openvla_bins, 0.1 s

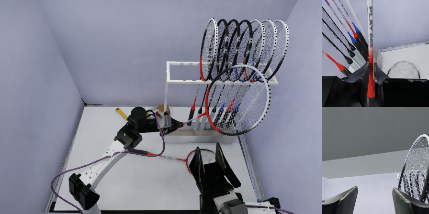R 135 121 526, -5 -87 -49, 97 -15 18, 55. L 88 75 818, 100 -10 2, 10 95 -30, 7. Camera 1129, 2 -62 -78

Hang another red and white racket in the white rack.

128 128 128 128 128 129 148 128 126 124 131 131 127 0
